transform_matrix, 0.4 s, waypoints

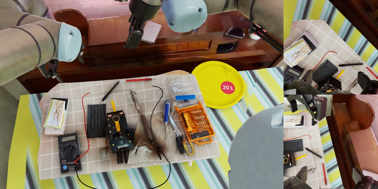R 531 -18 243, 5 30 -95, 98 -18 0, 88. L 473 171 147, -23 -23 -95, 70 -72 0, 87. Camera 70 -3 840, 41 -6 -91, -7 -100 3
right matrix: 0.167 0.984 0.055 0.531 0.937 -0.176 0.303 -0.018 0.308 0.001 -0.951 0.243; gripper: 0.088
left matrix: 0.678 0.699 -0.228 0.473 0.662 -0.715 -0.226 0.171 -0.321 0.002 -0.947 0.147; gripper: 0.087

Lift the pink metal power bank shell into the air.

right matrix: 0.166 0.985 0.055 0.531 0.937 -0.175 0.303 -0.018 0.308 0.001 -0.951 0.243; gripper: 0.087
left matrix: 0.298 0.950 -0.091 0.508 0.906 -0.312 -0.285 0.128 -0.299 0.003 -0.954 0.193; gripper: 0.088
